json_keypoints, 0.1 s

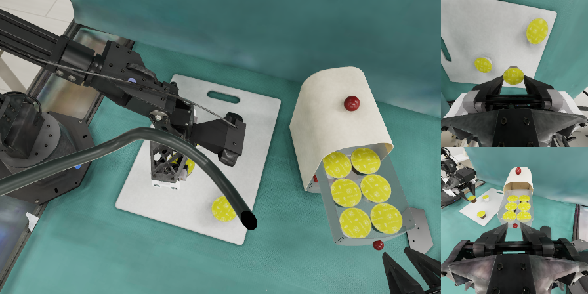R -41 -207 183, 76 50 -42, 52 -85 -6, 31. L 42 178 100, 1 0 -100, -99 -13 0, 50. Camera -212 18 737, 43 13 -89, 29 -96 0
{"right": {"points": [-132.5, -266.3, 232.9, -54.5, -185.2, 184.1, -28.0, -228.2, 181.3]}, "left": {"points": [41.3, 179.0, 220.0, 7.3, 173.8, 99.9, 76.7, 183.0, 100.2]}}

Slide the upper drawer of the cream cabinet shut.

{"right": {"points": [-134.6, -257.6, 218.0, -54.4, -182.0, 164.4, -29.5, -225.8, 163.5]}, "left": {"points": [42.7, 178.4, 204.6, 12.8, 177.4, 84.7, 71.7, 185.8, 84.7]}}
